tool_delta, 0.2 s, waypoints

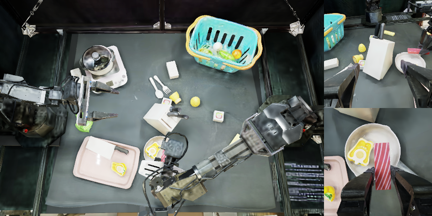R 5 829 102, 1 86 50, 95 14 -26, 23. L -151 715 269, 97 22 -2, -3 5 -100, 68. Camera 903, 0 94 33, 100 0 0

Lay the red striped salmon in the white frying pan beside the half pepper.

R502502515498502505477 L500500500
